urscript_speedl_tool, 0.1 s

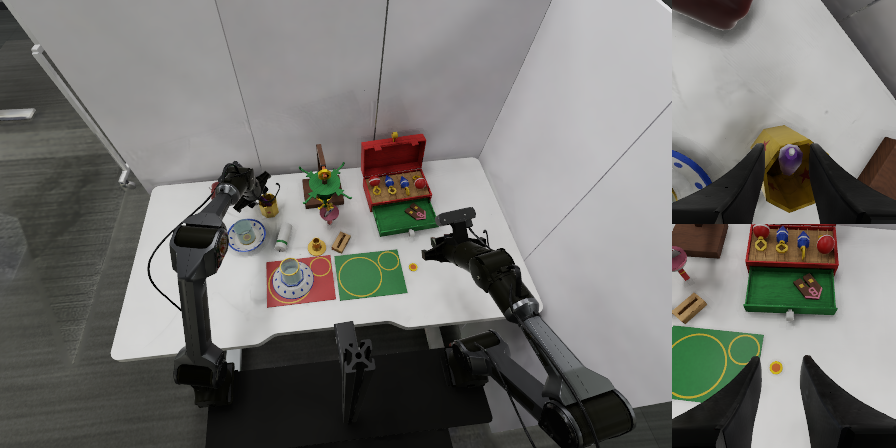R 239 747 440, -17 71 69, 97 0 24, 29. L -258 901 695, 4 91 41, 65 -33 69, 31. Camera 975, -1 84 55, 100 1 0

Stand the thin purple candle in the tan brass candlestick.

speedl(in_tool([0.000, 0.000, 0.000, 0.00, 0.00, 0.00]), a=5) # right
rq_move(179) # right
speedl(in_tool([0.003, 0.003, -0.003, 0.00, 0.00, 0.00]), a=5) # left
rq_move(175) # left
